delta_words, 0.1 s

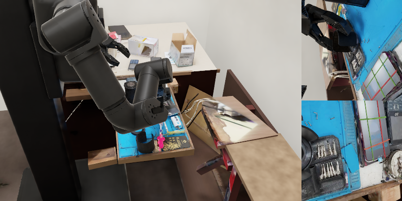R 30 796 1087, -3 82 57, 100 0 5, 82. L -125 660 1207, 76 50 -41, 48 0 88, 90. Camera 836, 0 60 80, 100 0 0

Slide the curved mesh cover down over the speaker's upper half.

R left 1 away 1 tipaway 0 close 13 L right 0 tipaway 0 open 1
